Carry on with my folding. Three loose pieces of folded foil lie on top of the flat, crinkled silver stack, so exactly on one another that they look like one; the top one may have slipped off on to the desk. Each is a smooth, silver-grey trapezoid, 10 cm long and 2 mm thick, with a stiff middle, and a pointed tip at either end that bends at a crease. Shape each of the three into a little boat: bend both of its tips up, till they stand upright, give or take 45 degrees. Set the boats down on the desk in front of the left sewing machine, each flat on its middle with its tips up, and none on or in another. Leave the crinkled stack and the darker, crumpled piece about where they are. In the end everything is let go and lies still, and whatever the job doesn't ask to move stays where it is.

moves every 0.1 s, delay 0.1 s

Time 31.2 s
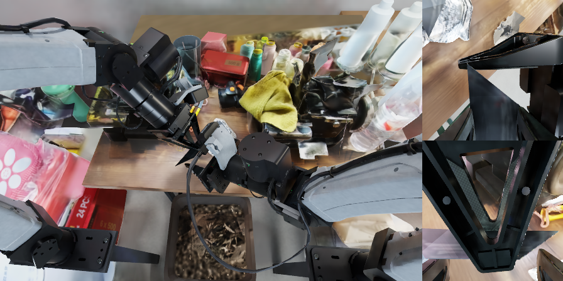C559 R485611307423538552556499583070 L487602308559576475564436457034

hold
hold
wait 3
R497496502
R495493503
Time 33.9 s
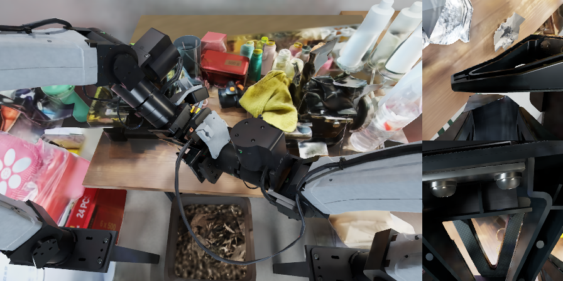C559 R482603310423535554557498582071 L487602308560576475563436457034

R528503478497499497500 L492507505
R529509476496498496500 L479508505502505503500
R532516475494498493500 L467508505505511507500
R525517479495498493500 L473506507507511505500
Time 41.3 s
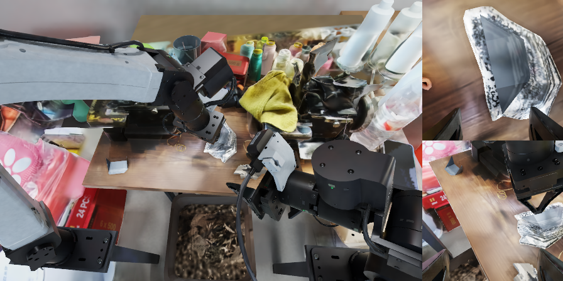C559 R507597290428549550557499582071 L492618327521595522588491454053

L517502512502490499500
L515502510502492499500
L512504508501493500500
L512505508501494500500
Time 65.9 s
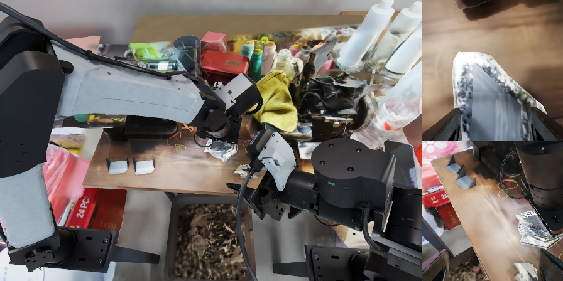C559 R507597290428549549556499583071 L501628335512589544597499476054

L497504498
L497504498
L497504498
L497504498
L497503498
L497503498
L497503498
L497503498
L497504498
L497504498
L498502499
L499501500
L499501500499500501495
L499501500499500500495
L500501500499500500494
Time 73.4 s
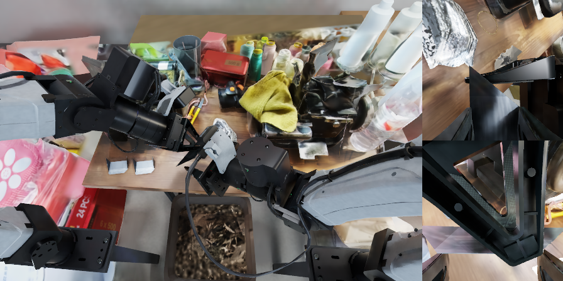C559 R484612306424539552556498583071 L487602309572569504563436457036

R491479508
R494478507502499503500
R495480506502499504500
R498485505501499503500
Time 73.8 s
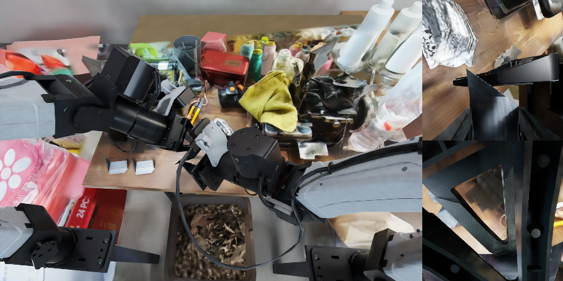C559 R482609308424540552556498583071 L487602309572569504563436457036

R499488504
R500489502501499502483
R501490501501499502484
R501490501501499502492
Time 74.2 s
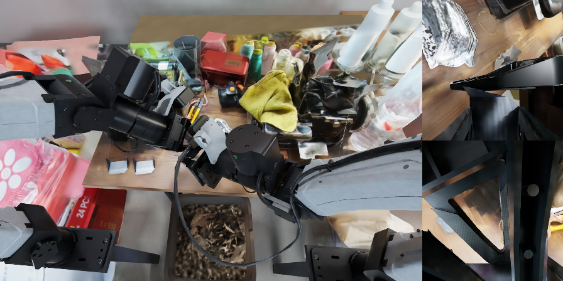C559 R481609309424539552556499583059 L487602309572569504563436457036

R501491501
R501492501
R500496500
hold
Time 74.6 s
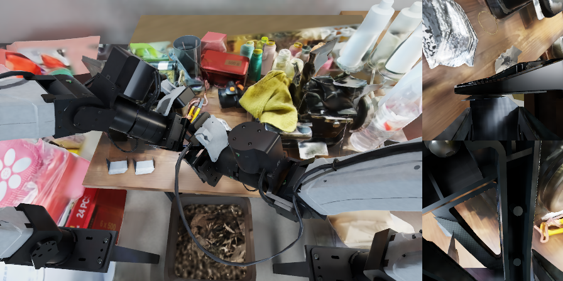C559 R481606309424538552556499583055 L487602309572569504564436457036

hold
hold
R502499498500500500516
R505498497500500500516
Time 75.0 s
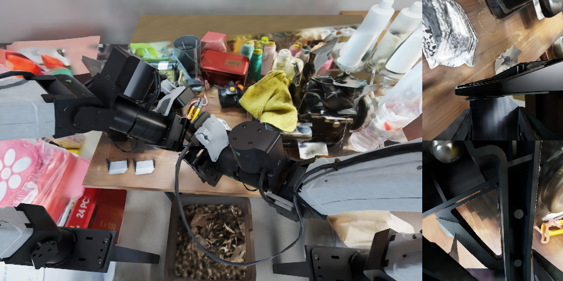C559 R481606309423537552556499583059 L487602309572569504564436457036

R516493489500500500508 L497503502
R528492481 L494507505
R528497481 L494507505
R529503480498500497500 L491507504502507503500
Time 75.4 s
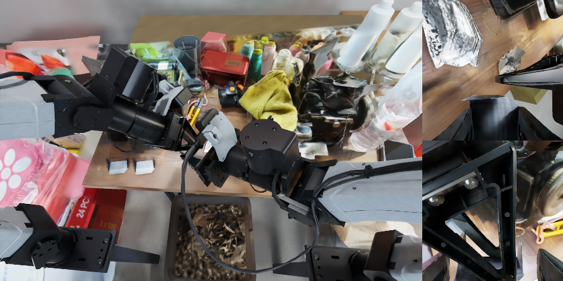C559 R485600306422534553556499583070 L485603310572570505565436458036

R532509478497500494500 L488508504505514507500
R536508474496500493500 L489508504508519509500
R535503474496500494500 L496500509513522507500
R534505474496500493500 L499497509515523506500
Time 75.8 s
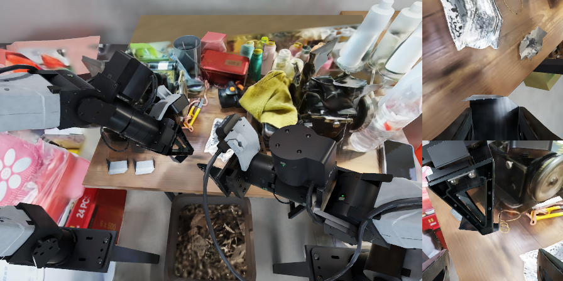C559 R495597300424539552556499583070 L479608309564577498566443451036

R533507475495500492500 L498500509515523507500
R527510479496500492500 L496503509516523508500
R520510483497500493500 L496505510517522508500
R512511491498500495500 L496506509518522507500
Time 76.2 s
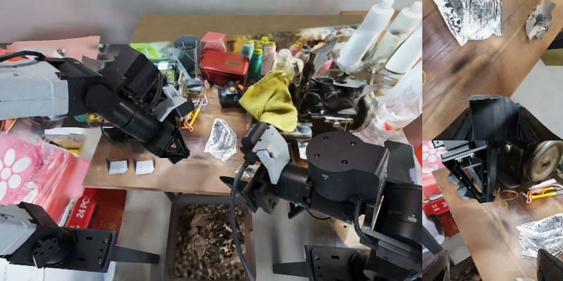C559 R505595292427546550556500583070 L477609309556582493558454432036

R505511496499500496500 L496507508518522507500
R502512498499500497500 L496509506518523507500
R502513498499500496500 L495512504517523507500
R502513498499500496500 L495516502517523506500
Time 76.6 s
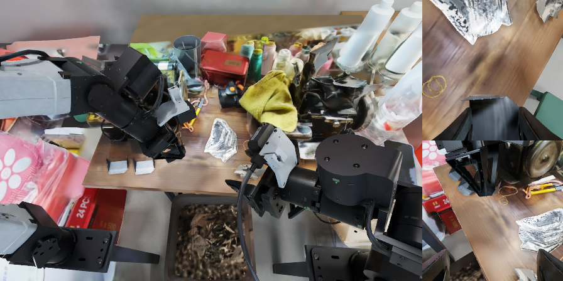C559 R507595291427547549556500583070 L475612311550587496545470416036

R502513498498501496500 L493521500517523506500
R502512498499500497500 L492526498516522505500
R502510499 L492526497515520504500
R502508499 L493522497512517503500
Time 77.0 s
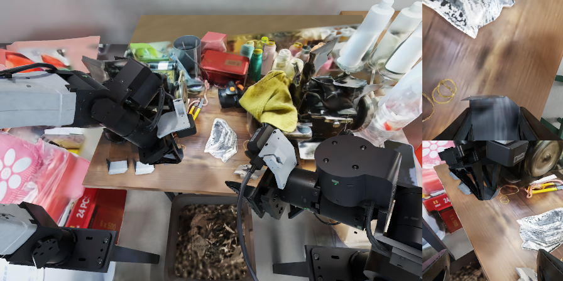C559 R507595290427548549555499583070 L472618311546589501528487405036

R501504500 L495518498508513502500
R501502500 L498515500506509501500
R501502500 L499514500504506501500
L498514499502504502500
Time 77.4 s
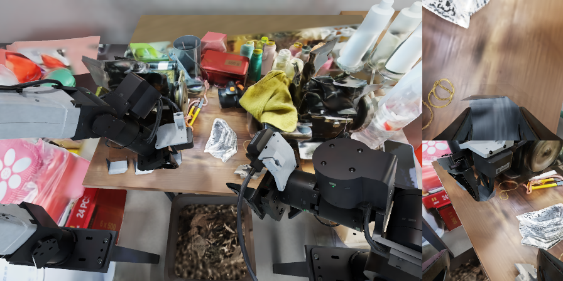C559 R507597290428549549556499583070 L471623310546589504516496401036

L498514499501504502500
L499513499501503501500
L499512499
L500512499
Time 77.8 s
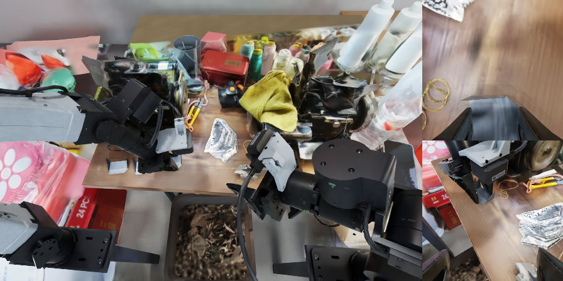C559 R507597290428549549556499583070 L470626310545589504513498401036

L500509499
L500507499
L501505500
L501504500
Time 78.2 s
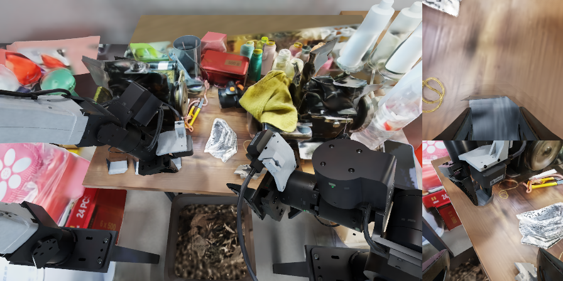C559 R507597290428549549556499583070 L470628310545589504513498401036

L501504500
L501504500
L501503500
L500502500
hold
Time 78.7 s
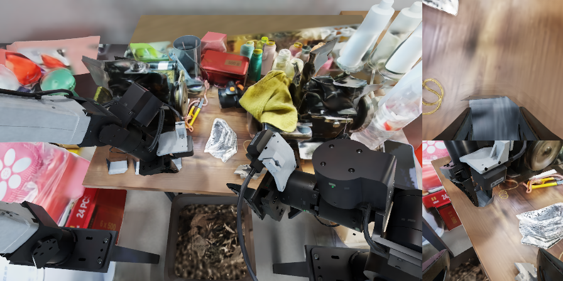C559 R507597290428549549556499583070 L470628310545589503512498401036

hold
hold
L500500500500500500519
L500500500500500500519
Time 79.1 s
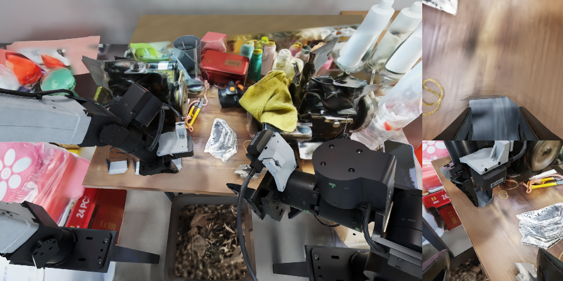C559 R507597290428549549556499583070 L470629310545589503512498401040

L500500500500500500511
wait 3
L502492501502500499500
L503484503503500497500
L503472503503500497500
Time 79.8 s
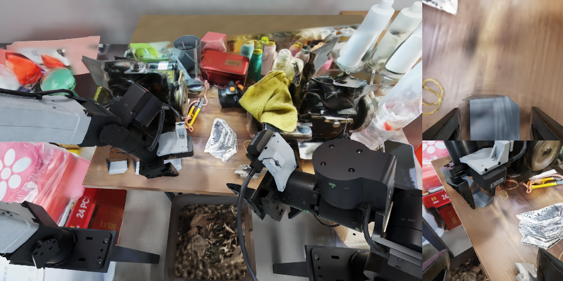C559 R507597290428549549556499583070 L470628310545589504512498401055

L503461503503500497500
L501448504503500501500
L499439506504500504500
L492442505505500509500
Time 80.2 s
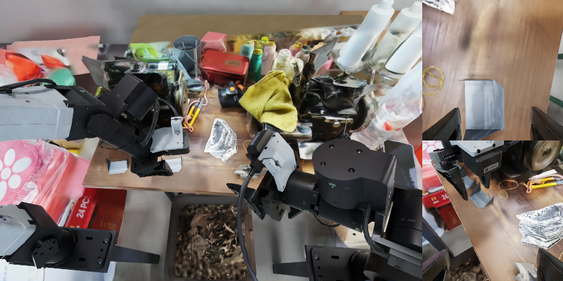C559 R507597290428549549556499583070 L467620307541591501513495401055

L487450503505501513500
L483460500505501516500
L481465500505501517500
L484471502506501515500
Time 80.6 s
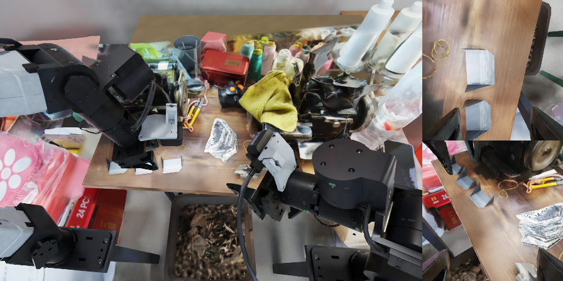C559 R507597290428549549556499583070 L462607305524597498512495401055

L488476504506500512500
L494483505505499506500
L498488505504499503500
L501491504503499501500
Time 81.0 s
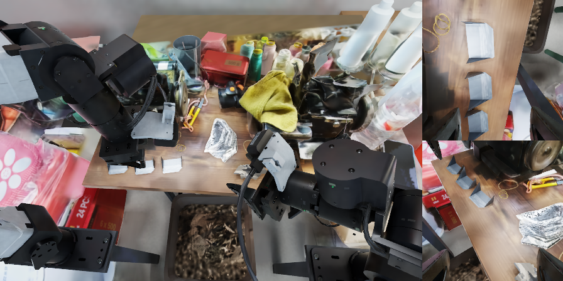C559 R507597290428549549556499583070 L457602304511599500510499401055

L502491504
L503491503
L503491503
L502493502
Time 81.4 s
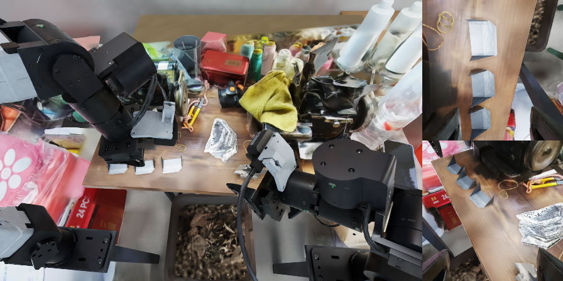C559 R507597290428549549556499583070 L457601305511599502510500401055

L501496501
L501498500
hold
hold
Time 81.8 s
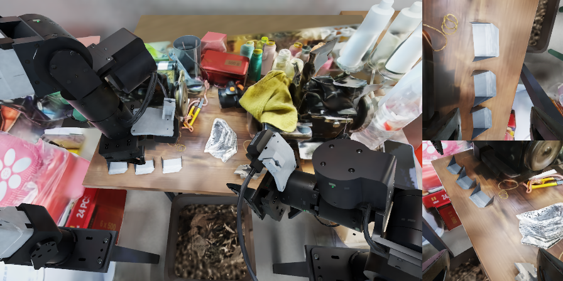C559 R507597290428549549556499583070 L458600305511599502511501401055

hold
hold
hold
hold
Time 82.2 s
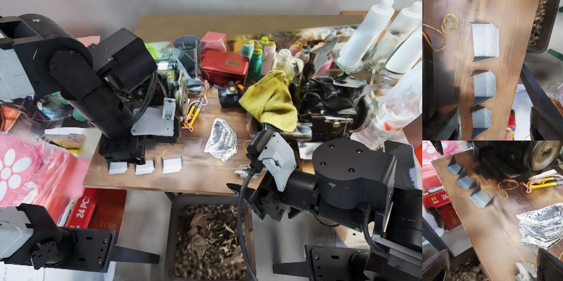C559 R507597290428549549556499583070 L458600305511599502511501401055

hold
hold
hold
hold
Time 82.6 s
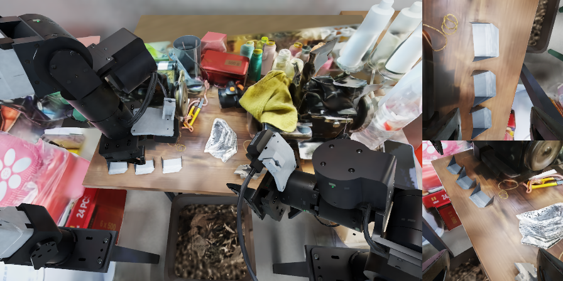C559 R507597290428549549556499583070 L458600305511599502511501401055

hold
hold
hold
hold
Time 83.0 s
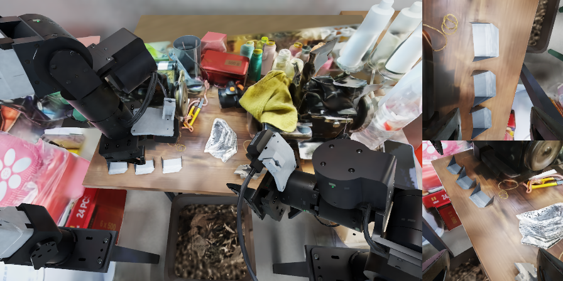C559 R507597290428549549556499583070 L458600305511599502511501401055

done
